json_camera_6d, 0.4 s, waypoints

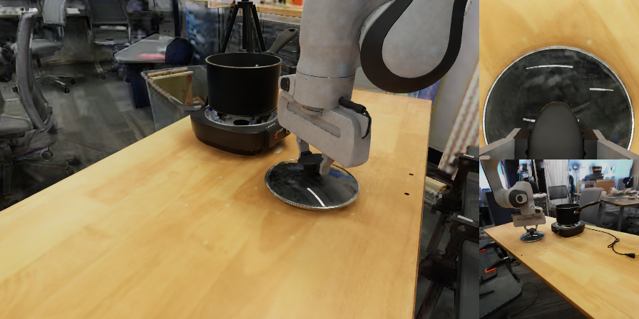R 130 3 570, -1 88 47, -43 -43 80, 36. Camera 323, 1 -88 -47
{"arm": {"position": [0.130, 0.003, 0.570], "rotation": [-0.904, 0.195, -0.380, -0.427, -0.425, 0.798], "gripper": 0.036}}

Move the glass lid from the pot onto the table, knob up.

{"arm": {"position": [0.130, 0.000, 0.570], "rotation": [-0.904, 0.195, -0.380, -0.427, -0.425, 0.798], "gripper": 0.048}}
